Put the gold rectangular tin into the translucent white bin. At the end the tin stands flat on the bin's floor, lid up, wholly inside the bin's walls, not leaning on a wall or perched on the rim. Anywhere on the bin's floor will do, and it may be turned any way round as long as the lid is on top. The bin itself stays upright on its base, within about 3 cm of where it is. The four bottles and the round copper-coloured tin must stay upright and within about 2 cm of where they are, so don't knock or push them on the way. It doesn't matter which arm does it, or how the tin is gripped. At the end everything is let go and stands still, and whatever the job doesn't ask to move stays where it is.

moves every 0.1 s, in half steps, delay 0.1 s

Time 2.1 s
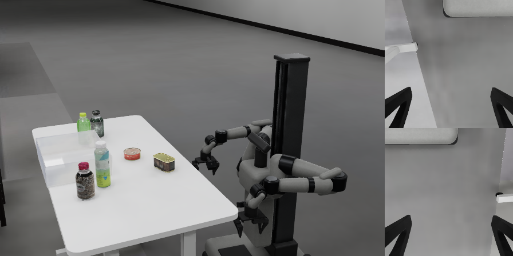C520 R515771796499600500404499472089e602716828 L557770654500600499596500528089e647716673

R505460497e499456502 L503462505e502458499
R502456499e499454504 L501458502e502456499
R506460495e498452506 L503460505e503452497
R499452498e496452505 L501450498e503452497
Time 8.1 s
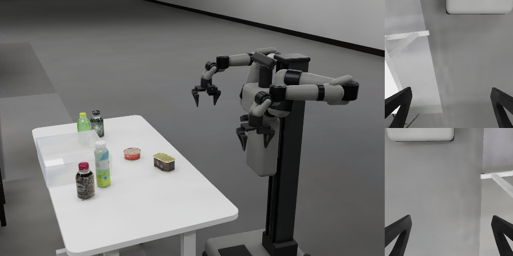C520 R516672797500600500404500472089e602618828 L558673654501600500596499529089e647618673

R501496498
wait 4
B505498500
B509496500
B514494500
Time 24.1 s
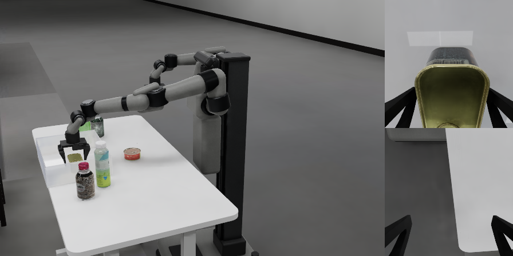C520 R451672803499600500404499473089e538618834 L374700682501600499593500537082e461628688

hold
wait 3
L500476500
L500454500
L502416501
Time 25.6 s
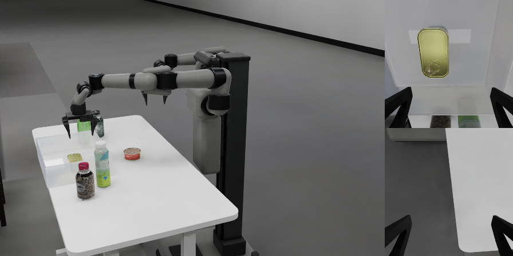C520 R451672803499600500404499473089e538618834 L382670684500600498593501537088e472610683

L504498501
hold
hold
hold
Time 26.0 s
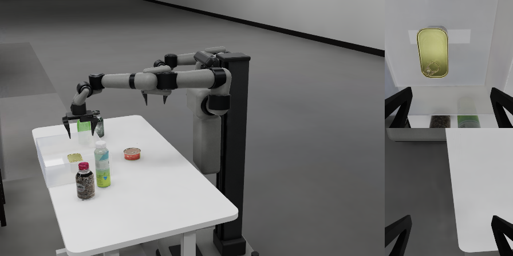C520 R451672803499600500404499473089e538618834 L382670684500600499593500537088e472610682

hold
hold
hold
hold
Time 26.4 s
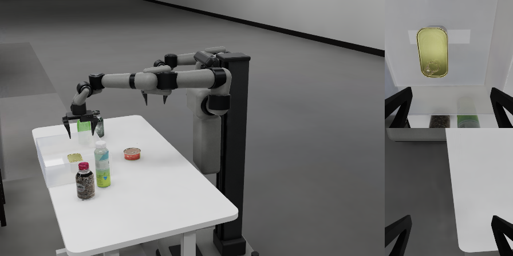C520 R451672803499600500404499472089e538618834 L382670684500600499593500537088e472610682

hold
hold
hold
hold
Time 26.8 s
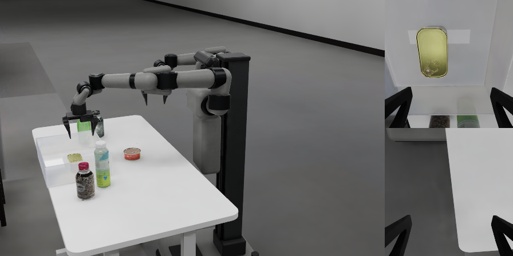C520 R451672803499600500404499473089e538618834 L383670684500600499593500537088e472610682

hold
hold
hold
hold
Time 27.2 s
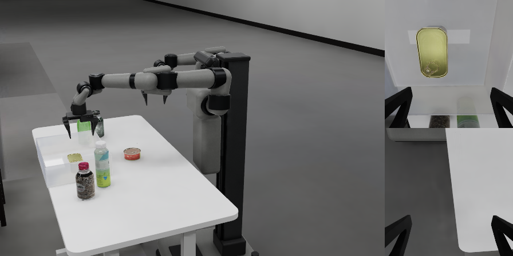C520 R451672803499600500404499473089e538618834 L383670684500600499593500537088e472610682

done
